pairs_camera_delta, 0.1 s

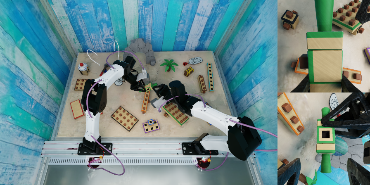R 105 -8 899, -58 -26 77, -51 -62 -59, 55. L 35 -24 965, 71 51 48, -3 71 -71, 31. Camera 943, -2 -49 -87

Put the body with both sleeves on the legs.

R: position x=-5 y=-3 z=+6 rotation rx=+0.0 ry=+0.0 rz=+0.2 grip=+1 | L: position x=+0 y=+0 z=+0 rotation rx=-0.1 ry=+0.0 rz=+0.0 grip=-31
